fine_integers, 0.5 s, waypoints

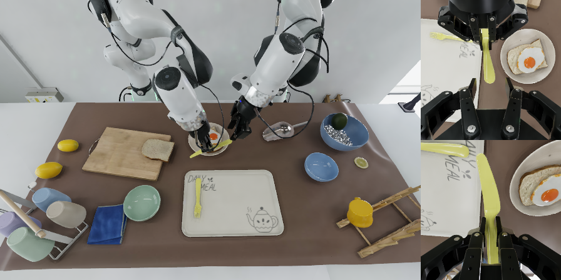R 556 -18 162, -2 31 -95, -99 -11 -1, 15. L 537 63 230, 3 -31 -95, -100 -9 -1, 50. Camera 981 -35 795, -59 3 -81, 3 100 1
55555,-1756,16225,-21703,19367,3302,1542,53703,6260,22959,21422,-19667,3533,5028

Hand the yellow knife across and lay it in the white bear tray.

55542,-1073,17117,-21544,19655,3356,0,54816,4744,18241,21514,-19656,3359,4972
